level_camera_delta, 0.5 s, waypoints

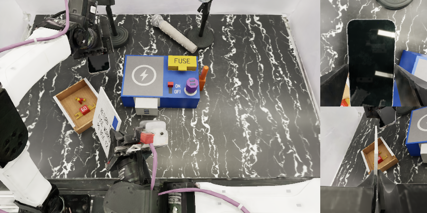R -103 480 159, -33 10 94, 82 51 24, 4. L -211 583 475, -9 77 64, 98 -4 19, 71. Camera 717, 0 91 42, 100 0 0

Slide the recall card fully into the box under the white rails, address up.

R502611491472511589496 L614493453499517505459
